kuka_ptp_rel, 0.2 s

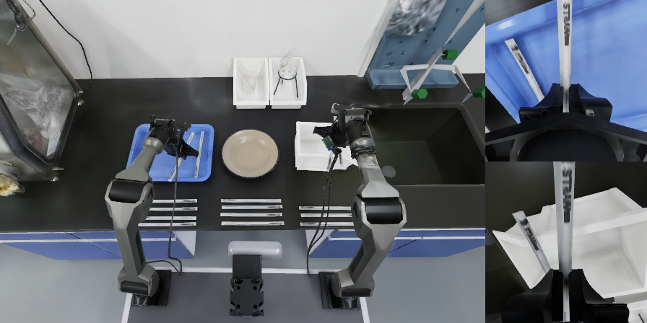R joints 1 110 -99 -4 68 20, 443 -302 172, 29 -7 -95, 30 95 2, 4. L joints -6 122 -96 -2 61 12, 452 244 68, 15 -3 -99, 30 95 2, 6. Camera -82 -7 970, 49 2 -87, 1 -100 -1

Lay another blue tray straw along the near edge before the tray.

R: PTP_REL {A1 0.69, A2 -3.89, A3 5.19, A4 -1.39, A5 -0.31, A6 5.47}
R: GRIP(0.0)
L: PTP_REL {A1 0.70, A2 -2.33, A3 3.91, A4 -0.80, A5 -1.42, A6 5.65}
L: GRIP(0.0)
